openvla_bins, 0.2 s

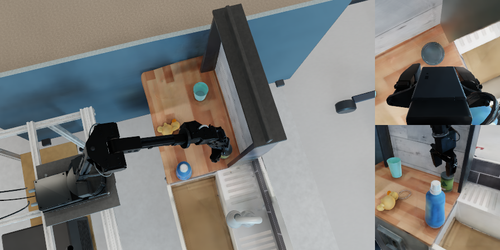R 88 66 1024, 17 27 95, -20 95 -24, 50. Camera 1109, 1 -24 -97

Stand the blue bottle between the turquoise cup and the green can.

115 138 113 127 127 117 255
